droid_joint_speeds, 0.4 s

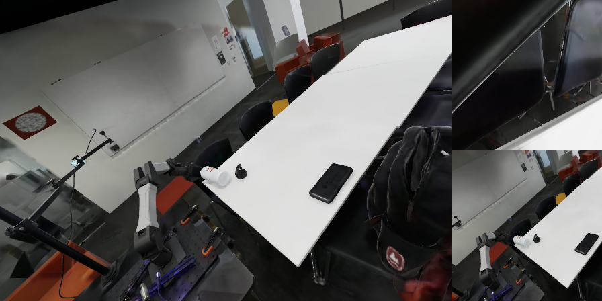R joints 60 159 127 -31 40 -44, 395 421 60, 73 -1 -68, 68 7 73, 74. Camera 190 -600 618, 37 81 -45, 68 -57 -47

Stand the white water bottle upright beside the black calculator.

[-0.03, 0.11, 0.14, -0.03, -0.01, -0.03, 0.01]
